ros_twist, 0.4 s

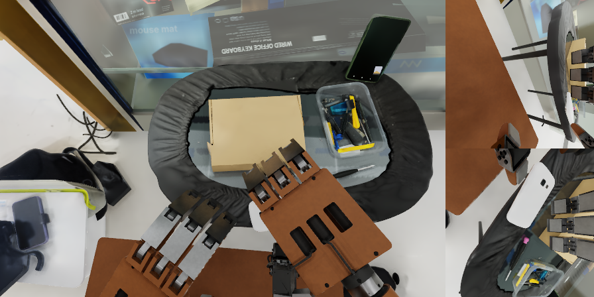R 341 -136 39, -1 -23 -97, -97 24 -5, 70, tips -132 -44 138, -173 -125 128, -148 -154 131, -124 -180 117. L 229 20 -16, 14 -25 -96, 96 26 8, 121, tips -132 38 143, -216 178 107, -191 209 105, -161 232 94. Camera 274 -41 565, 36 6 -93, 8 -100 -4

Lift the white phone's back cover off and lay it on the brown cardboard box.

right_twist: {linear: {x: 0.005, y: 0.001, z: -0.003}, angular: {x: 0.00, y: 0.00, z: 0.00}}
right_gripper: {position: 0.069}
right_thumb: {thumb_x: 0.000, thumb_y: 0.000, thumb_z: 0.000}
right_index: {index_x: 0.000, index_y: 0.000, index_z: 0.000}
right_middle: {middle_x: 0.000, middle_y: 0.000, middle_z: 0.000}
right_ring: {ring_x: 0.000, ring_y: 0.000, ring_z: 0.000}
left_twist: {linear: {x: 0.000, y: 0.000, z: 0.000}, angular: {x: 0.00, y: 0.00, z: 0.00}}
left_gripper: {position: 0.121}
left_thumb: {thumb_x: 0.000, thumb_y: 0.000, thumb_z: 0.000}
left_index: {index_x: 0.000, index_y: 0.000, index_z: 0.000}
left_middle: {middle_x: 0.000, middle_y: 0.000, middle_z: 0.000}
left_ring: {ring_x: 0.000, ring_y: 0.000, ring_z: 0.000}
